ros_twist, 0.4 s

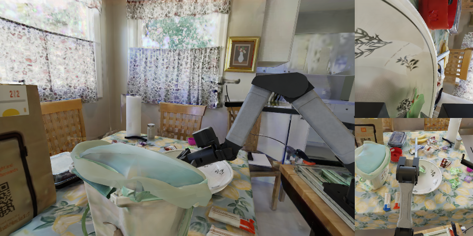R 519 -188 68, 84 -18 -51, 49 -11 86, 22. Camera 423 456 405, 14 -97 -22, -99 -16 5

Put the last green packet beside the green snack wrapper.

twist: {linear: {x: 0.003, y: -0.001, z: 0.067}, angular: {x: -0.01, y: -0.02, z: 0.00}}
gripper: {position: 0.010}
